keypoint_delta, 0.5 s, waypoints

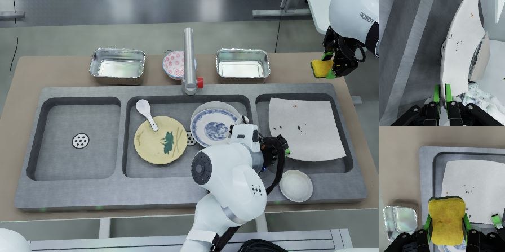R 391 645 534, 0 100 -1, 11 -1 -99, 44. L 288 803 351, 74 56 37, 42 -81 40, 7. Camera 878, 1 88 48, 100 -2 0

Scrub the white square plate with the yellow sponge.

R500500500504500461496500540 L500513501497504498503493504
